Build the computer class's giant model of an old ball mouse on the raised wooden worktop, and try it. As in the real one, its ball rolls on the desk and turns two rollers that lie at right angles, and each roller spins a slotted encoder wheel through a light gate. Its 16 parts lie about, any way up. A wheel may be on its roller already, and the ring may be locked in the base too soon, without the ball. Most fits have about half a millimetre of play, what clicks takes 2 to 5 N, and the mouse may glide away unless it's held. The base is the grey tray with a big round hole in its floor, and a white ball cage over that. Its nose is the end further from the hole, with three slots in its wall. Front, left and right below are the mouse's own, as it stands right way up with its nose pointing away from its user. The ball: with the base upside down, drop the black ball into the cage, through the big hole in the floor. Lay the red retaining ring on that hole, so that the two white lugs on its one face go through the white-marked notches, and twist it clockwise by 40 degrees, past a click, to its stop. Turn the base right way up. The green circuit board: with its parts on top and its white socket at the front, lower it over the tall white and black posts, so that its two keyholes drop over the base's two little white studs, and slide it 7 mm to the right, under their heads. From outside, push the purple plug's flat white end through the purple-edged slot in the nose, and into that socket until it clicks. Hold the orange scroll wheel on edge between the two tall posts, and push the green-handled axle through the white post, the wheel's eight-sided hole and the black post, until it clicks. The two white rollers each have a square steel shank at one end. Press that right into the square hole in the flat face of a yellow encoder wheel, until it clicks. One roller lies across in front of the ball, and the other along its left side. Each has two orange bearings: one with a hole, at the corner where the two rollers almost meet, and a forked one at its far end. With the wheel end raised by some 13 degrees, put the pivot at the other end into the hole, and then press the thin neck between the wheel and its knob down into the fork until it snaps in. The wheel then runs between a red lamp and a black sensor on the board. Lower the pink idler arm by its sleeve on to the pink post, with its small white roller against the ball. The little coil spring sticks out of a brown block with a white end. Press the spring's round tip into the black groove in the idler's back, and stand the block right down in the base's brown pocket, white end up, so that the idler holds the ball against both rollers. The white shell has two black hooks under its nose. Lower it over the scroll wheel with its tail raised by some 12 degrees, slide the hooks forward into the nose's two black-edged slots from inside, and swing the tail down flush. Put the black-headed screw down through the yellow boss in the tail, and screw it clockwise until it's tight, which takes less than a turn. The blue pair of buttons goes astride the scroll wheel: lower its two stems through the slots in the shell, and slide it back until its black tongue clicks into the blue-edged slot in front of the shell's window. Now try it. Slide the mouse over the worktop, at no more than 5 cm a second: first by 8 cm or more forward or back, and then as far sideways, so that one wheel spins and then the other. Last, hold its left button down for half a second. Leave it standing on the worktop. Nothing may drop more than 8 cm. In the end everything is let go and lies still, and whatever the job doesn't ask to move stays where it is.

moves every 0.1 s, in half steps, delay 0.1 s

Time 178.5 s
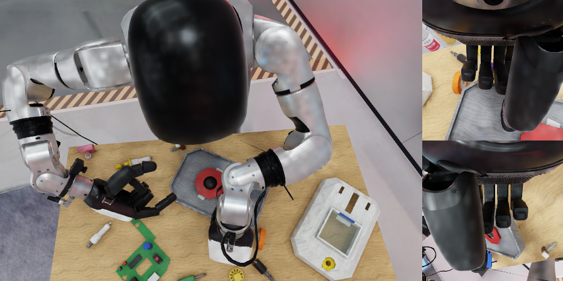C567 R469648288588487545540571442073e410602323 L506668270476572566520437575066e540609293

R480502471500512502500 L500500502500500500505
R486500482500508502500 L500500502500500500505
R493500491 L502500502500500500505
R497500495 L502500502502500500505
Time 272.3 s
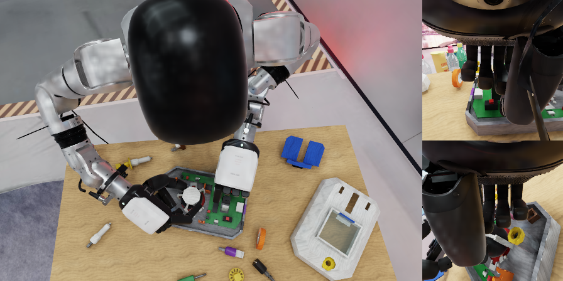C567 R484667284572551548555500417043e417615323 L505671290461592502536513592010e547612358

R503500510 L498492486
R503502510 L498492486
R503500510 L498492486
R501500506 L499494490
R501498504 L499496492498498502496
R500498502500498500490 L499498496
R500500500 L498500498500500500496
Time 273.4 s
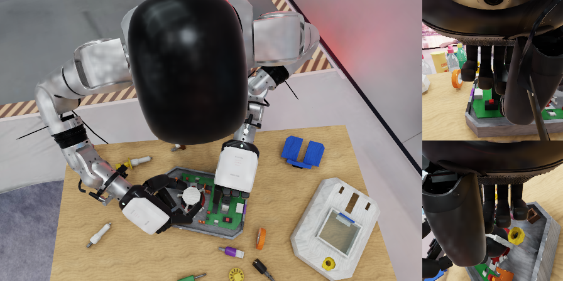C567 R484667284571551548556500417043e417615323 L505671289461592502536513592010e547612357

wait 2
R499500504 L499496494
R499500506 L499494490498500500496
R501502510 L498494488496498499496
R500502512 L498492486494496501496
R502500512502496500490 L499490482494500501496
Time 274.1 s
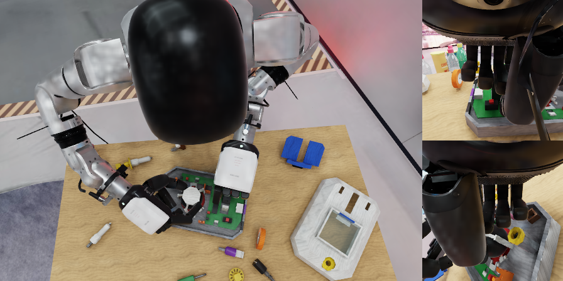C567 R484667284571551548556500417043e417615323 L505671289461592502536513593010e547612357

R504500513 L499490480494504501496
R502500512 L499490482494502501496
R502502514 L498490484494498501496
R503500510 L500492486496498501496
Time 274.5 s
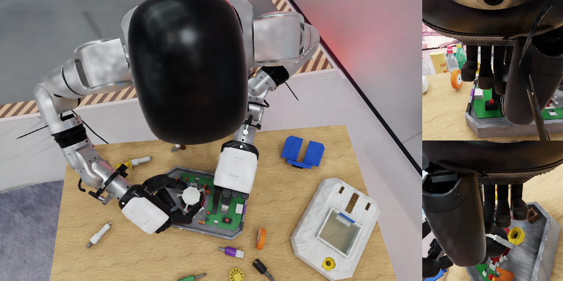C567 R484667284572551547555500417043e416615323 L505671289462592502537513592010e547613357

R501500506500498500490 L499494490
R502500502 L499496494498500502496
R500498498 L500498500500500500496
hold
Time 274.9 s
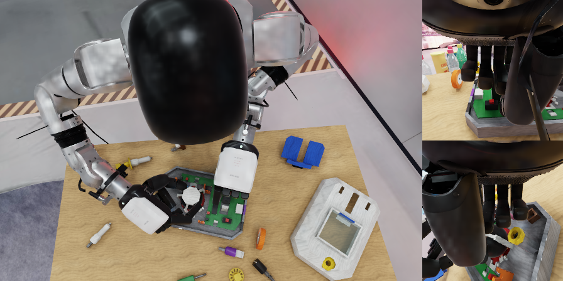C567 R484667284572551547555500417043e416615323 L505671289462592502536513592010e547613357

hold
hold
hold
L498500498500500500514
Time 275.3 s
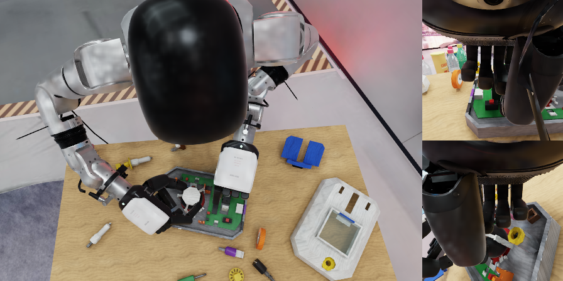C567 R484667284571551548556500417043e417615323 L505671289462592502536513592010e547613357

L498500498500500500508
L498500498500500500511
L498500498500500500508
L498500498500500500514
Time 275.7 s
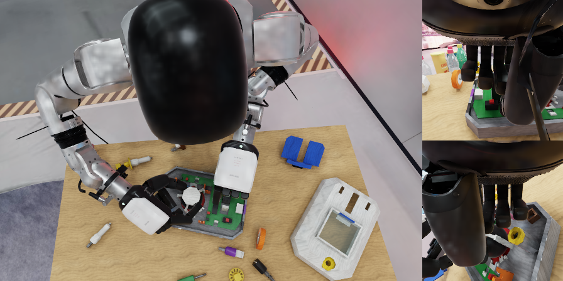C567 R484667284571551548556500417043e417615323 L505671289462592502536513592011e547613357

L499498496500500500512
L500500498500500500516
L500500498500498500513
L502492498500498500509
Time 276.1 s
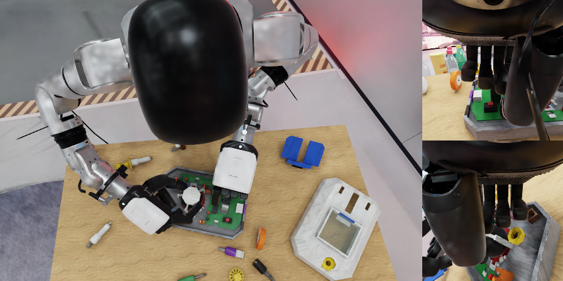C567 R484667284571551548556500417043e417615323 L504670289462592502537514592024e547613357

L504482499500498500506
L506472499500498500505
L507464493498498500505
L510452489496498497505
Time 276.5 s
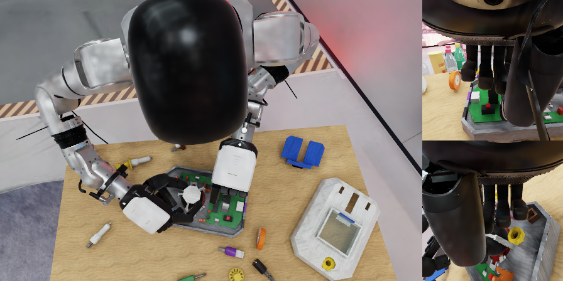C567 R484667284571551549557500418043e417615323 L503668290460592504538512592027e547612358

L516446488495496495505
R497502495 L527468492499492494505
R495502493 L529488494501492494505
R495502491 L529504496501492494500
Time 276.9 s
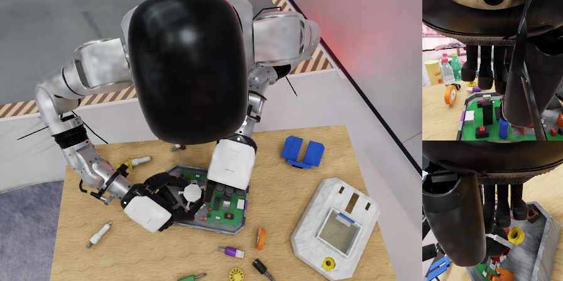C567 R485666285570550550558501419043e417615323 L500659288458591502539516591027e547611359

R497502494 L529508496501490492500
R497502494 L527508496501490494500
R497502494 L529508496501492492500
R497502494 L522508499503494494500
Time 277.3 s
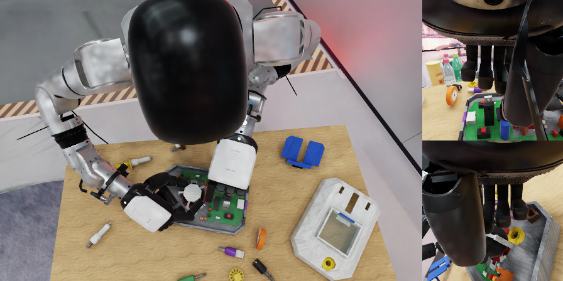C567 R485666286570550550558501419043e417615323 L501659288459591501538516591027e547611359

R497502494 L514506500503496496500
R497502494 L508504499
R499500496 L504502499
R499500496
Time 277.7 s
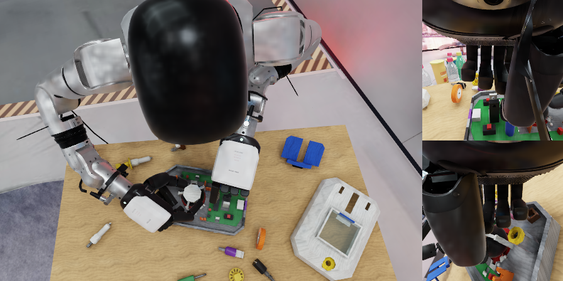C567 R485667285570551550558500418043e417615323 L503660288461592502537514592027e548611359

hold
hold
hold
hold
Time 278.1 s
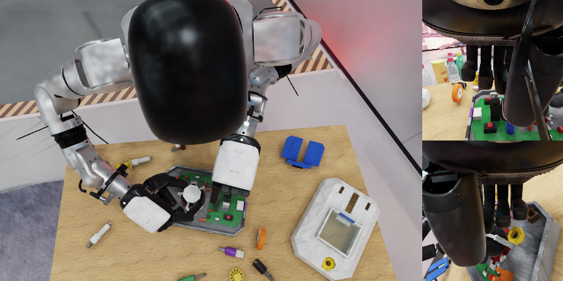C567 R484667285570551550557500418043e417615323 L504660288461592502537514592027e548611359

hold
hold
hold
hold
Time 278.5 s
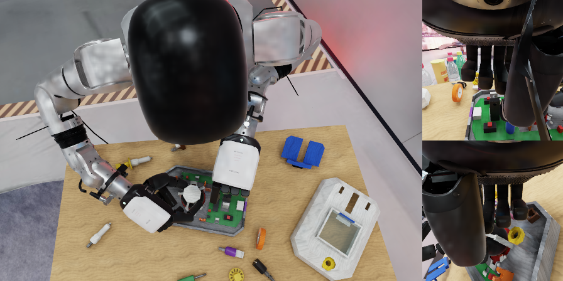C567 R484667285570551550557500418043e417615323 L504660288461592502537514592027e548611358

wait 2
L496486473492502497507
L493474447487504494507
L494466430483506490506
L494478426489502492509
L497492423495496495509
